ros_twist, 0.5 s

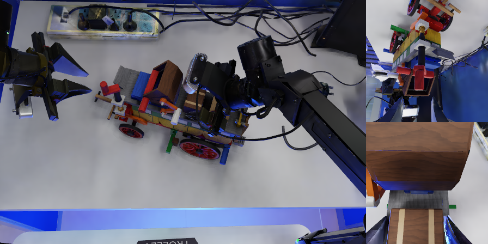R 319 -68 183, 22 67 -71, 95 -32 -1, 64. L 319 146 267, 17 -68 -71, 97 24 -1, 32. Camera -4 10 856, 38 -7 -92, -4 -100 6

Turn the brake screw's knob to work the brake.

right_twist: {linear: {x: 0.000, y: 0.000, z: -0.002}, angular: {x: -0.01, y: 0.01, z: 0.00}}
right_gripper: {position: 0.010}
left_twist: {linear: {x: 0.000, y: 0.000, z: 0.000}, angular: {x: 0.00, y: 0.00, z: 0.00}}
left_gripper: {position: 0.032}
